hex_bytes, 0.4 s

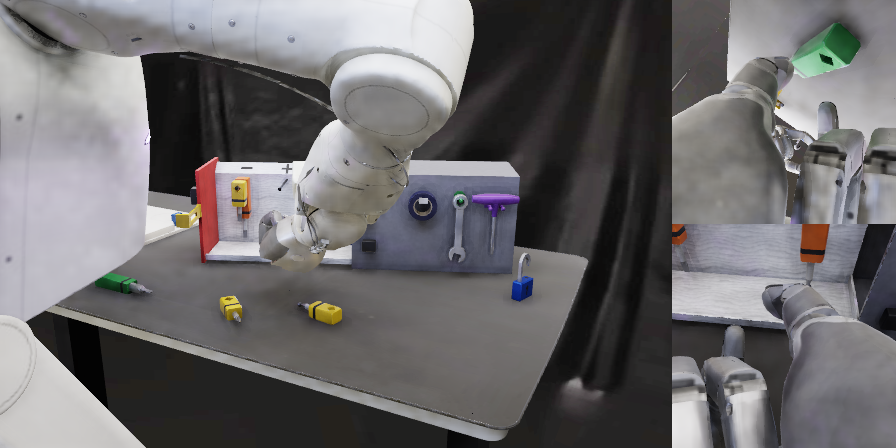R -67 313 983, -16 -1 99, 69 -72 11, 28, tips -44 -81 196, -41 -116 195, -23 -77 97, -3 -80 91, 15 -86 82. L -375 350 961, 43 79 -44, 71 0 70, 36, tips -45 76 198, -43 120 198, -20 77 100, 0 78 93, 19 82 85. Camera 397, 0 29 96, 100 0 0

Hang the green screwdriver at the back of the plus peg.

800800800800800800B74800800800800800800800800800800800800800800800824803866800800800981800800800800800800800800800800800800800800800
